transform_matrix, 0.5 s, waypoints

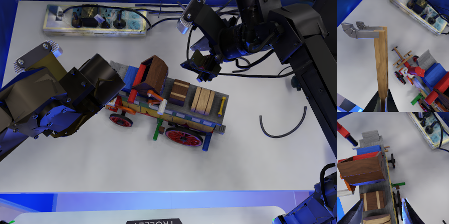R 355 -84 279, 23 60 -76, 87 -47 -11, 48. L 266 148 283, 54 17 -83, 52 -83 17, 8. Camera -4 10 856, 38 -7 -92, -4 -100 6
right matrix: 0.429 0.873 0.231 0.355 0.641 -0.474 0.603 -0.084 0.636 -0.111 -0.763 0.279; gripper: 0.048
left matrix: 0.660 0.525 0.538 0.266 0.522 -0.835 0.174 0.148 0.540 0.166 -0.825 0.283; gripper: 0.008

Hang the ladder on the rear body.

right matrix: 0.600 0.800 -0.029 0.276 0.542 -0.379 0.750 -0.059 0.588 -0.466 -0.661 0.305
left matrix: 0.726 0.189 0.661 0.213 0.337 -0.936 -0.104 0.044 0.599 0.298 -0.743 0.293; gripper: 0.000
